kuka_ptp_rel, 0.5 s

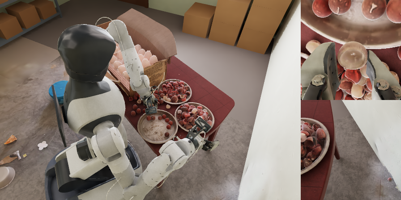R joints -80 -58 120 -130 -35 -7 77, 458 -344 288, 93 25 -27, 26 -97 -3, 126. L joints 145 71 -136 -124 16 -4 -38, 343 54 84, 31 -15 -94, -88 32 -34, 29. Camera 3 -717 1123, 25 61 -75, 93 -38 0

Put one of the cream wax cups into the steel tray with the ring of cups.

L: PTP_REL {A1 -0.47, A2 5.65, A3 -5.43, A4 1.85, A5 -5.92, A6 -5.55, A7 -2.44}
L: GRIP(9.6)
